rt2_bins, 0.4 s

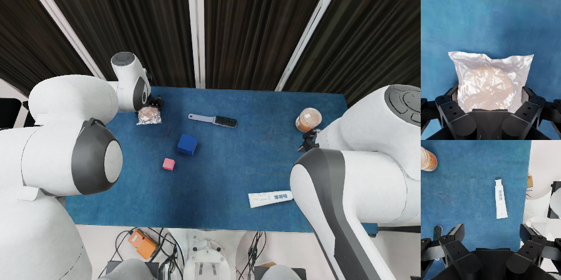R 335 -240 322, 1 0 -100, -100 -3 -1, 85. L 642 279 13, 0 0 -100, 17 -98 0, 85. Camera 181 7 883, 36 0 -93, 4 -100 2

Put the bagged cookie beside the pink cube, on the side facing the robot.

0 128 128 128 128 128 128 0 128 128 128 128 128 128 15
